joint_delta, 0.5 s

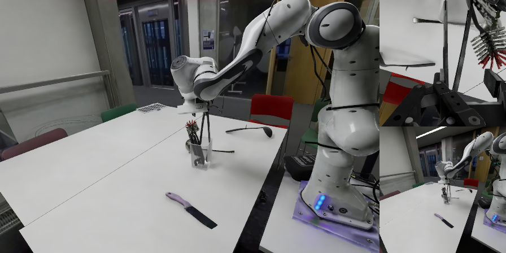R joints 21 6 -9 -115 -38 115 96, 583 -9 318, 11 -58 -81, 91 37 -15, 56. Camera 90 750 657, 54 -73 -41, -81 -58 -5

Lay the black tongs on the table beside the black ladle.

R498508488500441493581499
